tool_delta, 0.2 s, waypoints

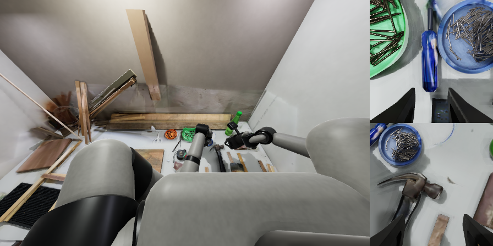R 280 552 369, -22 86 46, 90 0 43, 56. L 110 630 414, 10 95 31, 94 0 -33, 31. Base. Camera 677, 0 72 70, 100 0 0

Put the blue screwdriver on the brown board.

R500500500500500500501 L501501505499500500501 B500500500
